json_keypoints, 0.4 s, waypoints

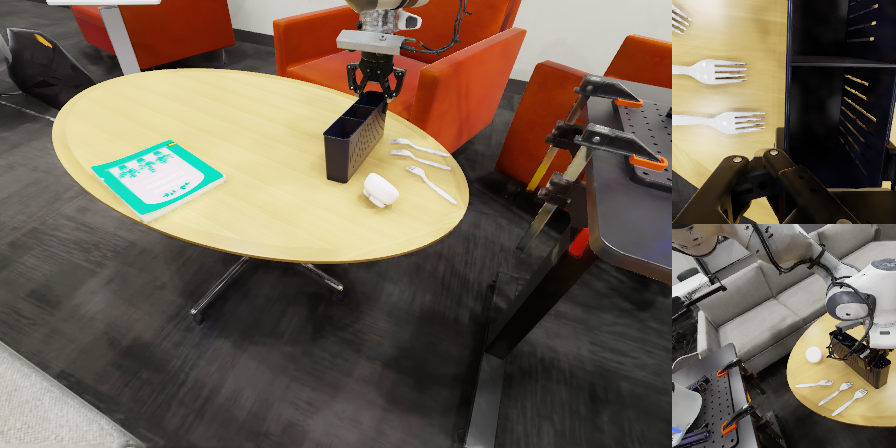R 614 -131 90, -5 5 -100, 100 4 -5, 60. Camera 358 622 453, 29 -65 -70, -90 -44 3
{"arm": {"points": [620.1, -137.2, 209.2, 573.9, -132.5, 91.6, 653.7, -129.4, 87.6]}}

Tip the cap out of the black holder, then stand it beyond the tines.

{"arm": {"points": [628.3, -142.4, 211.5, 608.1, -135.1, 91.7, 648.2, -135.1, 91.7]}}
